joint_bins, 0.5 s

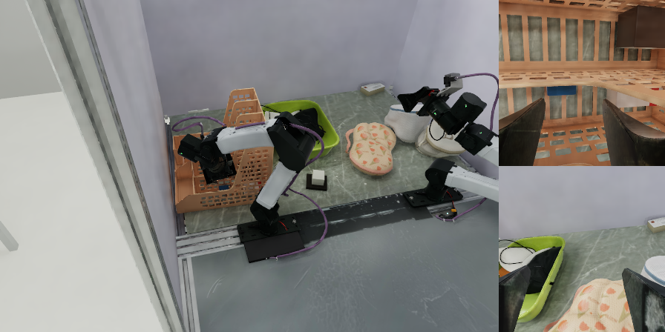R joints 35 8 26 -5 27 7, 210 -252 301, 98 10 19, 15 -96 -22, 89. L joints 52 70 43 -49 38 45, 193 414 86, 60 -23 -76, -4 -97 25, 55. Camera -667 522 923, 72 -17 -67, -23 -97 -1

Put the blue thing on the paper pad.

128 128 128 128 128 128 255 128 137 110 155 128 129 155
